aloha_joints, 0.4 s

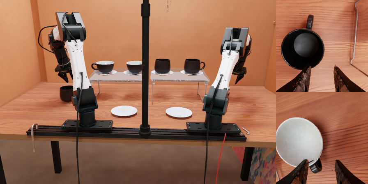R joints -29 137 125 -65 -12 -13, 468 -482 110, 31 6 -95, -26 -96 -15, 37. L joints 34 110 89 -59 16 30, 356 435 132, 29 -14 -95, 2 -99 15, 37. Camera -806 8 443, 95 5 -31, 5 -100 0
[0.590, 1.916, 1.550, -1.034, 0.281, 0.527, 0.39, -0.514, 2.389, 2.187, -1.137, -0.208, -0.221, 0.38]

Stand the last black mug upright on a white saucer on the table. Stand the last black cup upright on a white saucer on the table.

[0.577, 1.930, 1.536, -1.000, 0.278, 0.513, 0.39, -0.509, 2.409, 2.190, -1.116, -0.203, -0.212, 0.39]
